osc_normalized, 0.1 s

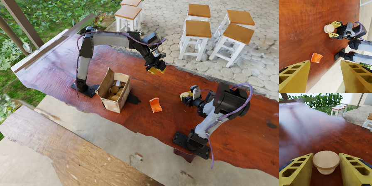R 293 -267 40, 50 79 -35, 84 -54 -1, 50. L 249 -65 198, 1 -67 -75, -17 -74 65, 60. Camera -294 -230 781, 49 27 -83, 49 -87 0

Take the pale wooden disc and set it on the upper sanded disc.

[0.000, 0.000, 0.000, 0.000, 0.000, 0.000, 0.01, 0.000, 0.000, 0.000, 0.000, 0.000, 0.000, -0.29]
